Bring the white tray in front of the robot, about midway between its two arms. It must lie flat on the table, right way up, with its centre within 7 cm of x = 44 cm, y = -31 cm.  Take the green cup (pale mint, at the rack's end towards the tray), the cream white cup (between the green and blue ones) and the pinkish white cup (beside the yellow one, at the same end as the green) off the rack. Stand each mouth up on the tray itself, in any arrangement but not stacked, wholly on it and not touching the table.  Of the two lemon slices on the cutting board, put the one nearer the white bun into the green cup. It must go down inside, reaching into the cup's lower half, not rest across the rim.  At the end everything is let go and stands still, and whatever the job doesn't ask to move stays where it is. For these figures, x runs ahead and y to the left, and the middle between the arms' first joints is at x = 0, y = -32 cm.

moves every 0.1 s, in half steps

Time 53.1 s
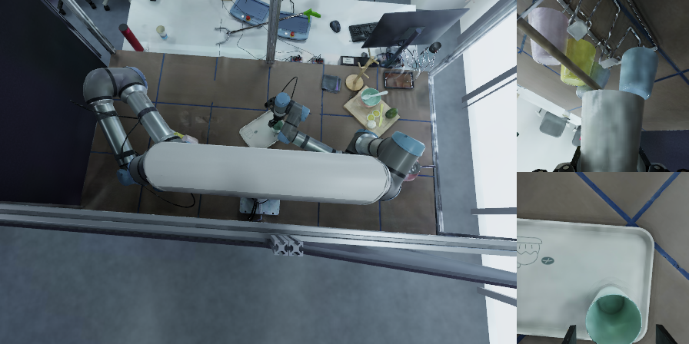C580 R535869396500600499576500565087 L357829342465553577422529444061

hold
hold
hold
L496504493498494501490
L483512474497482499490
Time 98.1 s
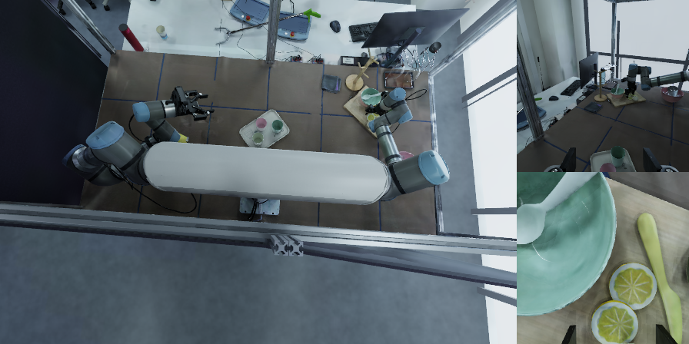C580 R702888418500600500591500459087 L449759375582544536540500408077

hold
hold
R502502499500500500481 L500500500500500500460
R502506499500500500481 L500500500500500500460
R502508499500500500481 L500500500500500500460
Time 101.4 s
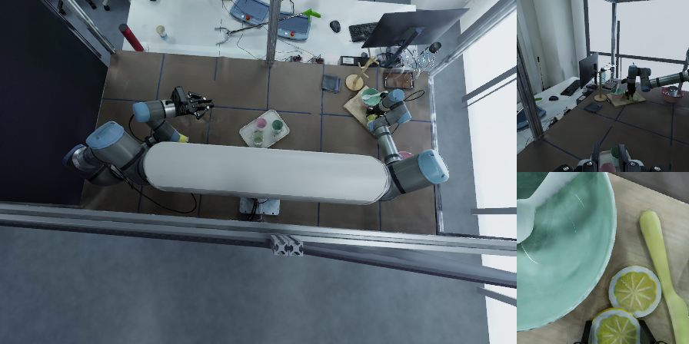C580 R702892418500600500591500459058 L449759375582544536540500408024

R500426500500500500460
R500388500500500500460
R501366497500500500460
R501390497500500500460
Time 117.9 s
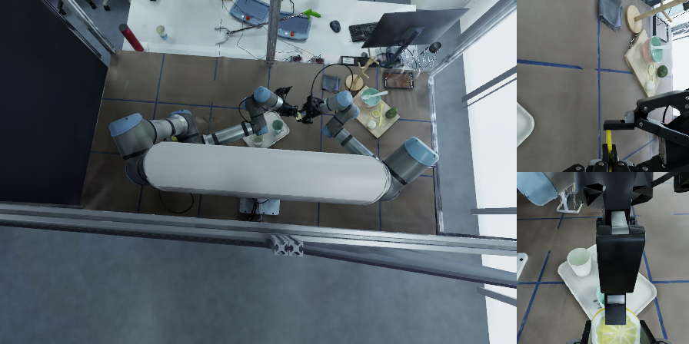C580 R562838394435576500504503600055 L562833393570571494571430495005

R502502499500500500533
R527460499500500500532
R551420500500500500515
R549420500
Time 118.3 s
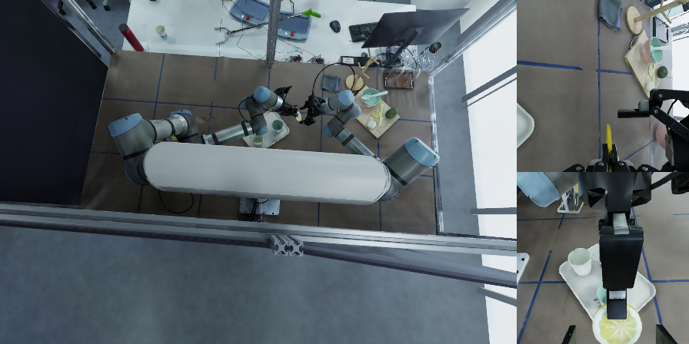C580 R565834394436576500504504600087 L562833393570571495571430495005

R538434500
R523458499
R513478500
R506490500
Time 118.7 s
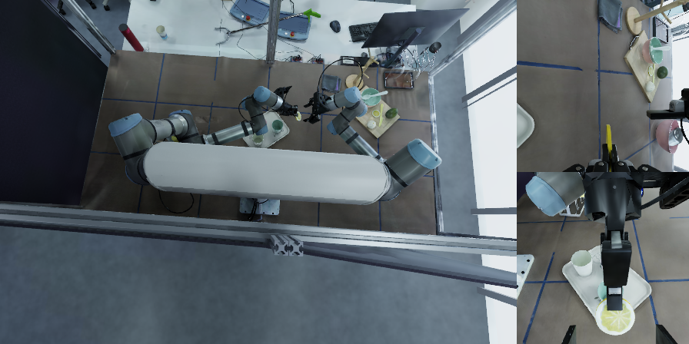C580 R569827393436576500504503600087 L562833394570571495571430495005

hold
R498504501
R496508499
R496508499
R496508499
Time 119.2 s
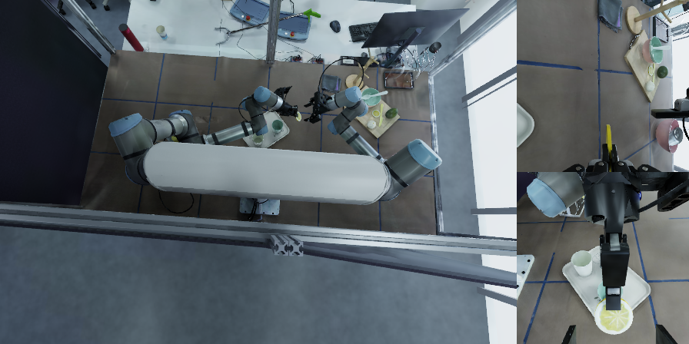C580 R569827393435576500504503600087 L562833393570571495571430495005

R496508499
R498504501
hold
hold
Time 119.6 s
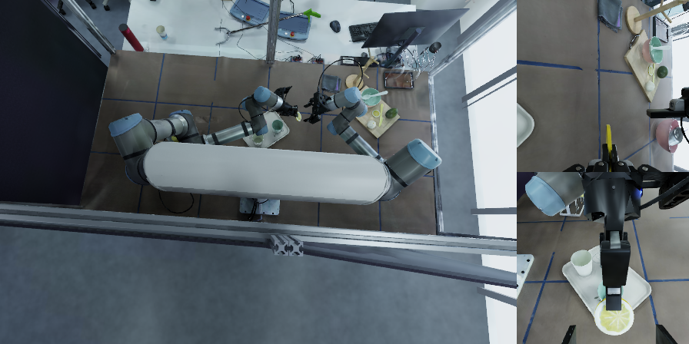C580 R569828393436576500504503600087 L562833393570571495571430495005

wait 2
L498504501
L498512505502498506496
L493526511503496514496
L489544517504494524496
L483558518505494534496
L474570522507494544496
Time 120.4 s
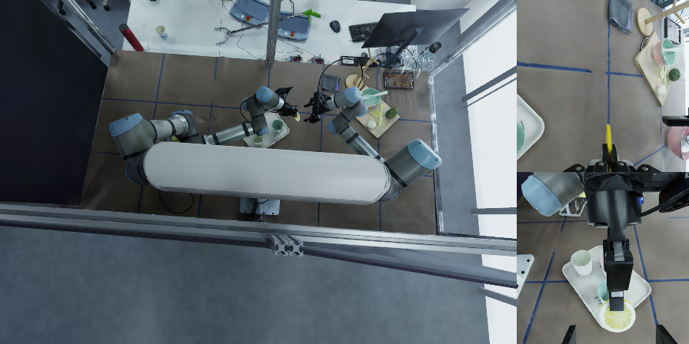C580 R569828394436576500504504600087 L561837395565576497576435496004

L460580520506494553496
L445586519506496561496
L431584513506498566496
L418580507504500568496
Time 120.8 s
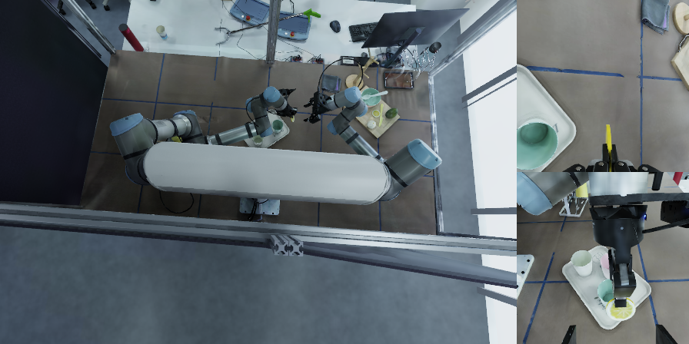C580 R569827393435576500504503600087 L555848398543590500590457496004

L407572500504502566496
L401560494501504565496
L401548490500506561496
L408536485498506556496
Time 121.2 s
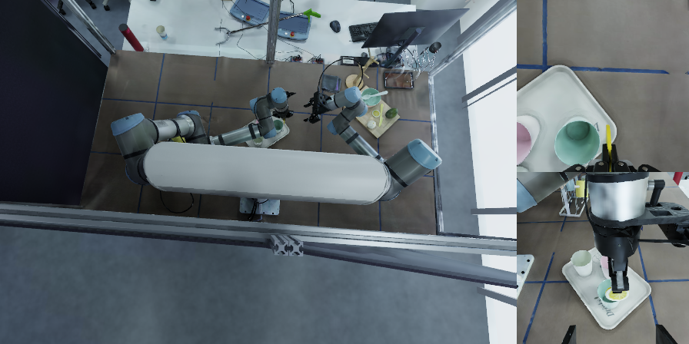C580 R569827394435576500504503600087 L544856397517598501598483495004

L421524485499506545496
L440514487498504532496
L461508490499504522496
L477504495500502513496
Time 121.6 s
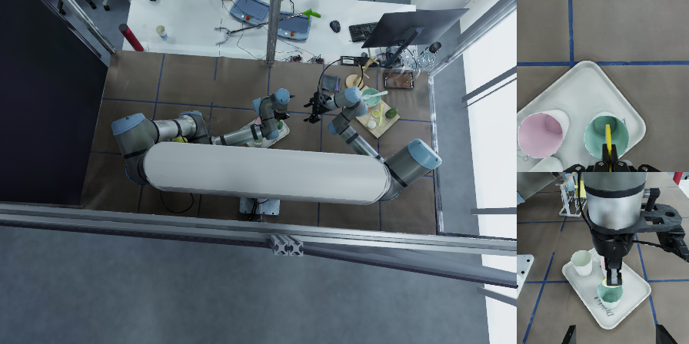C580 R569827394435576500504503600087 L536859396502600500600498493004

L489502498500502506496
L496500499
hold
hold
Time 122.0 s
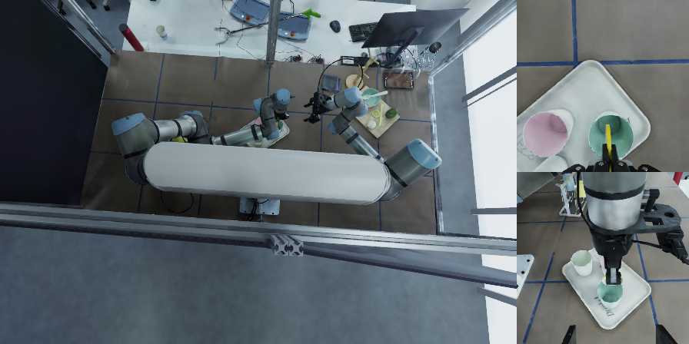C580 R569828393435576500504503600087 L535859396500600500600500492004

hold
L504528499
L509592497
L512656492
L507674489
L501644489
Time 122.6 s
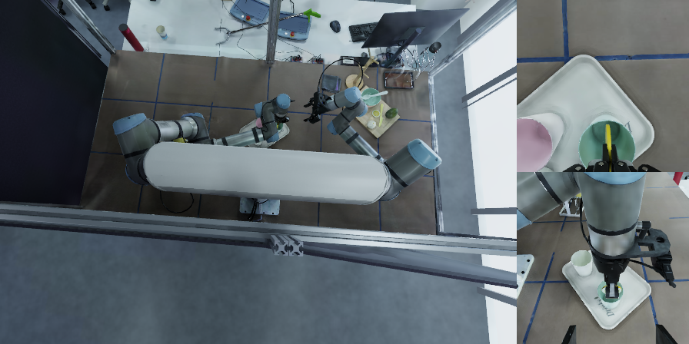C580 R569828393435576500504503600087 L537872395500600500600500492004

L496600493
L494558496
L495532498
L494518500
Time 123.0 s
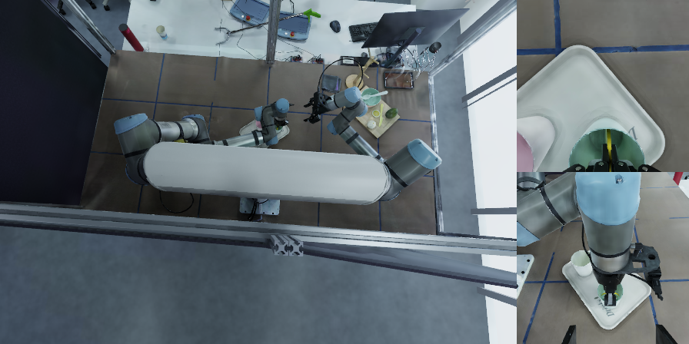C580 R569828393435576500504503600087 L537881394500600500600500492004

L494510500
L494508500
L496504499
hold
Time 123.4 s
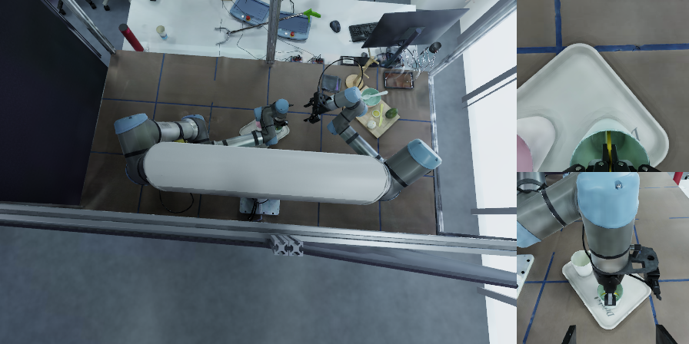C580 R569828393435576500504503600087 L536882394500600500600500492004

hold
hold
hold
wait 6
L503498501500500500514
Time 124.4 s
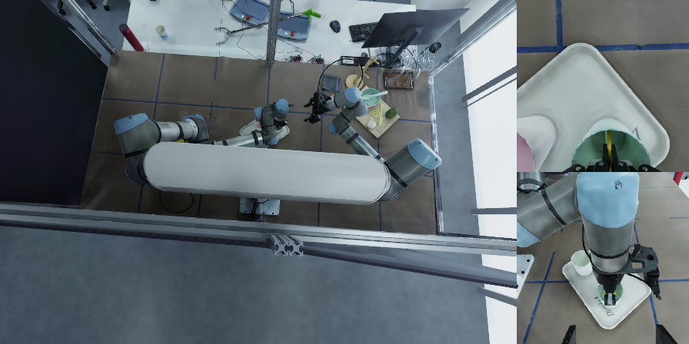C580 R569828393435576500504503600087 L536882394500600500600500492004

L503498501500500500512
L503498501500500500512
L501498502500500500512
L500498500500500500506
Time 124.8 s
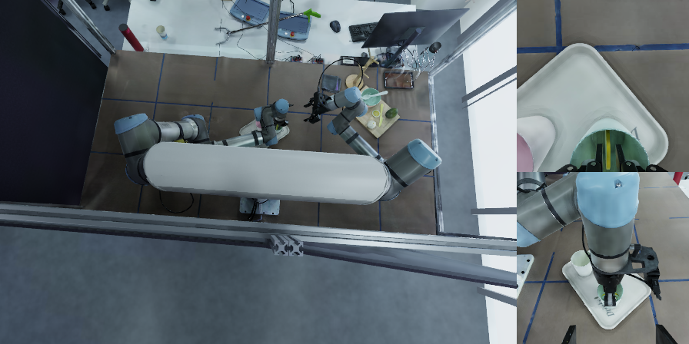C580 R569828393435576500504503600087 L536882394500600500600500492018

hold
L498452501
L498404501
L501358502
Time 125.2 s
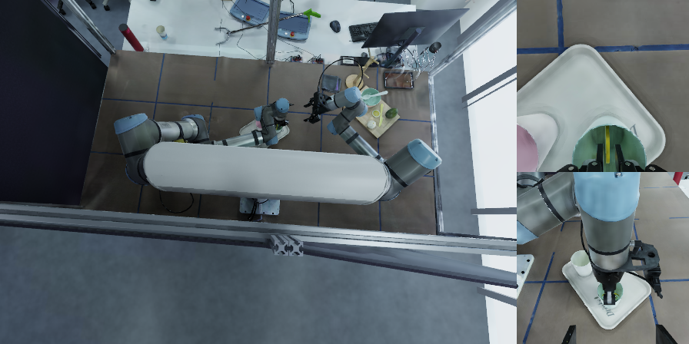C580 R569828393435576500504503600087 L536877394500600500600500492016

L499326503
L501358502500500500540
L499352503500500500540
L498346501500500500540
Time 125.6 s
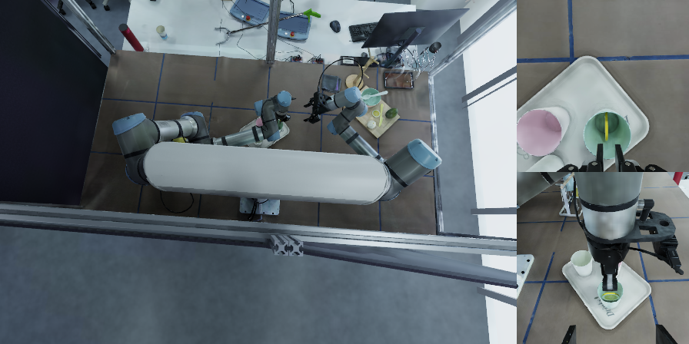C580 R569828393435576500504503600087 L536859394499600500600501492021

L498378501500500500540
L498410501500500500540
L498446501500500500540
L499472503500500500533
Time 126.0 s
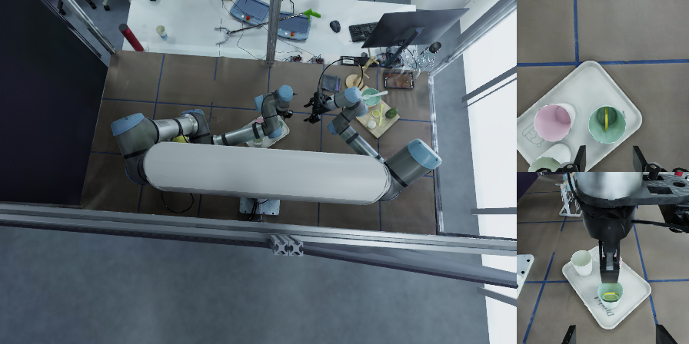C580 R569828393435576500504503600087 L536847394499600500600501492059

L501486502500500500532
L501492502501500497526
L501496502501500497514
hold
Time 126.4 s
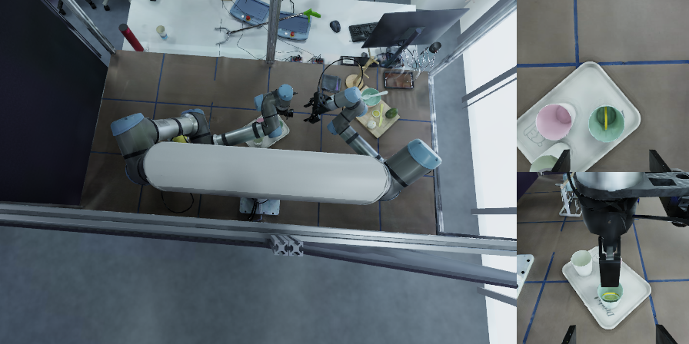C580 R569828393435576500504503600087 L537845394500600500600500492088

hold
L496506501
L496506501
L498504501
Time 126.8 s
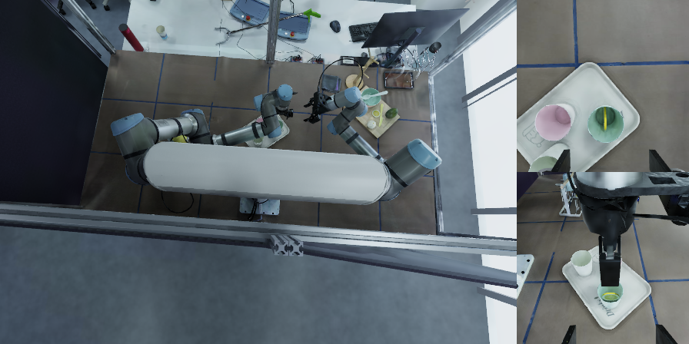C580 R569828393435576500504503600087 L536845394501600500600499492088

hold
hold
hold
hold
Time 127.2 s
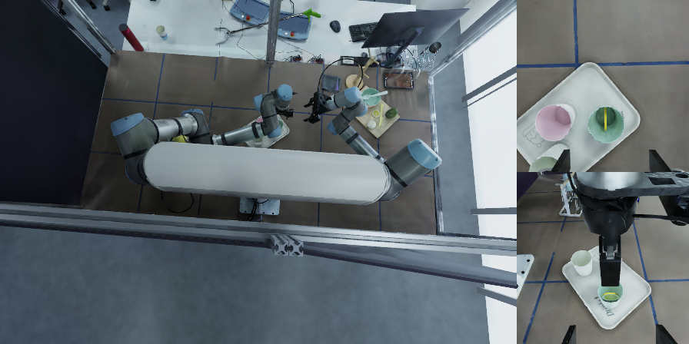C580 R569828393435576500504503600087 L536846394500600500600500492088

hold
hold
hold
hold
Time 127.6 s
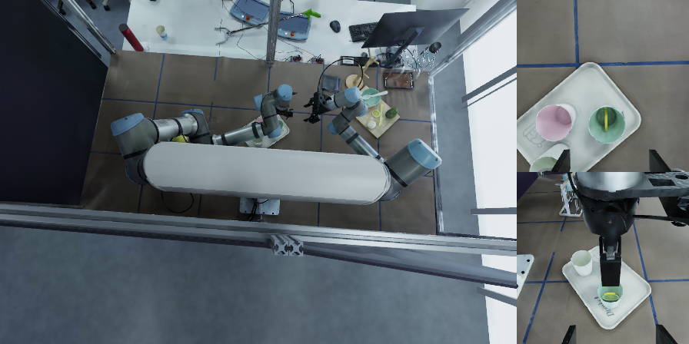C580 R569828393435576500504503600087 L536846394500600500600500492088

hold
hold
hold
hold
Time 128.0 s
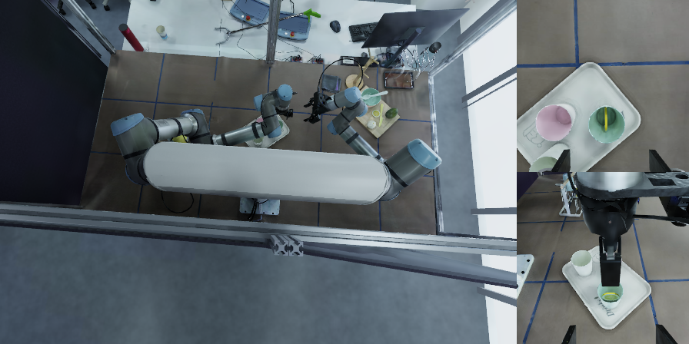C580 R569828393435576500504503600087 L536846394500600500600500492088

done
